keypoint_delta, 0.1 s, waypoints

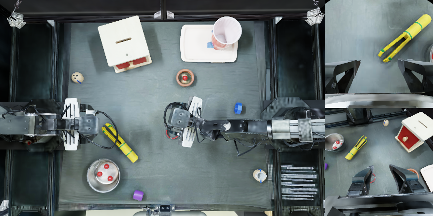R 9 716 26, -73 66 20, 24 -2 97, 48. L -238 718 2, 41 91 1, 2 0 -100, 63. Camera 849, -1 100 8, 100 1 0

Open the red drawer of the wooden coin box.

R471503513504505529523503523 L499501500503499500501499500
